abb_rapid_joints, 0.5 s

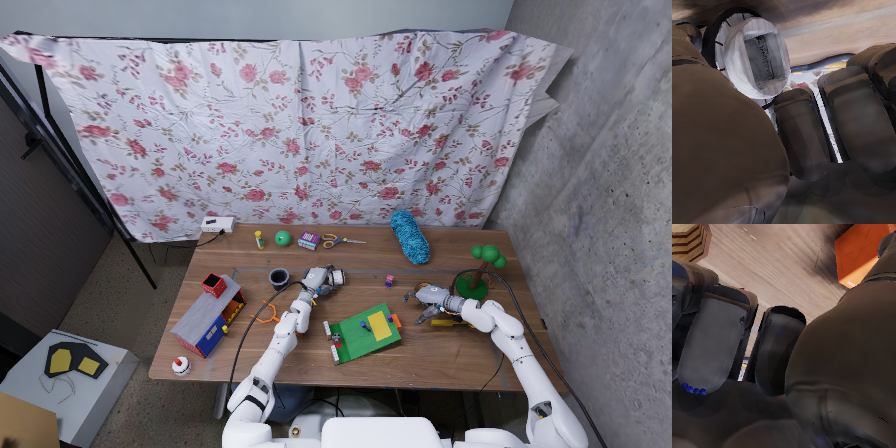R joints -46 -57 -17 -91 -21 32 31, 517 -227 94, -6 25 -97, -96 -27 -1, 78, tips -68 -125 231, -67 -216 231, -26 -142 131, -7 -150 124, 12 -154 121. L joints 31 18 36 -58 45 -5 18, 698 69 32, 40 -43 -81, 91 22 34, 57, tips -59 133 229, -61 202 228, -20 146 129, -1 149 124, 18 153 119. Camera -65 66 1251, 66 -1 -75, 0 -100 0
T_ROB_R: MoveAbsJ [-45.8,-57.2,-16.9,-91.1,-20.9,31.7,30.8], vmax, fine, tool0;
T_ROB_R: g_MoveTo 77.7;
T_ROB_R: Set_thumb [-67.8,-124.6,231.3];
T_ROB_R: Set_index [-66.6,-215.9,230.8];
T_ROB_R: Set_middle [-25.6,-142.5,130.9];
T_ROB_R: Set_ring [-6.9,-150.3,123.7];
T_ROB_R: Set_little [12.2,-154.4,120.7];
T_ROB_L: MoveAbsJ [30.8,18.4,36.0,-58.1,44.9,-4.9,17.9], vmax, fine, tool0;
T_ROB_L: g_MoveTo 56.8;
T_ROB_L: Set_thumb [-58.9,132.7,228.7];
T_ROB_L: Set_index [-60.6,202.3,228.4];
T_ROB_L: Set_middle [-20.4,145.7,129.2];
T_ROB_L: Set_ring [-1.1,148.9,123.6];
T_ROB_L: Set_little [18.0,153.4,118.6];

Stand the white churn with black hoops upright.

T_ROB_R: g_MoveTo 80.4;
T_ROB_R: Set_thumb [-67.8,-124.9,231.3];
T_ROB_R: Set_index [-66.3,-215.3,230.9];
T_ROB_L: MoveAbsJ [33.4,20.9,33.9,-68.9,44.5,-0.6,11.9], vmax, fine, tool0;
T_ROB_L: g_MoveTo 13.0;
T_ROB_L: Set_index [-60.9,203.2,228.4];
